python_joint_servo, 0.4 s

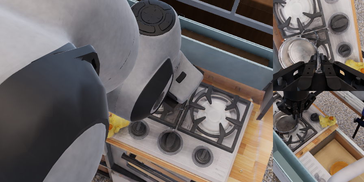R joints -9 -9 0 -171 -6 169 57, 341 -49 72, 11 -3 -99, -96 27 -11, 7. Camera -10 -157 859, 39 18 -90, 41 -91 0
arm.servo_j([-0.154, -0.155, -0.003, -2.985, -0.104, 2.943, 1.001])
arm.gripper.move(0.007)

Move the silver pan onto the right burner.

arm.servo_j([-0.119, -0.220, -0.023, -3.003, -0.054, 2.892, 0.956])
arm.gripper.move(0.000)
